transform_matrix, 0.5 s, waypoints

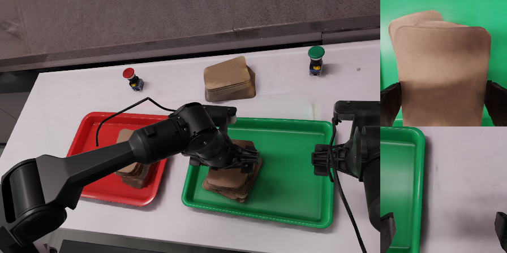R 257 -301 130, 35 -1 -93, -4 -100 0, 99. L 272 -49 84, 15 -2 -99, -13 -99 0, 84. Camera 10 -212 716, 46 34 -82, 14 -94 -31
right matrix: 0.934 -0.044 0.355 0.257 -0.042 -0.999 -0.014 -0.301 0.355 -0.001 -0.935 0.130; gripper: 0.099
left matrix: 0.980 -0.125 0.152 0.272 -0.124 -0.992 -0.019 -0.049 0.153 0.000 -0.988 0.084; gripper: 0.084

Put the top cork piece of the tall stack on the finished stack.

right matrix: 0.934 -0.043 0.354 0.257 -0.040 -0.999 -0.015 -0.301 0.355 0.000 -0.935 0.130; gripper: 0.100
left matrix: 0.976 -0.135 0.169 0.273 -0.133 -0.991 -0.021 -0.048 0.170 -0.002 -0.985 0.085; gripper: 0.100
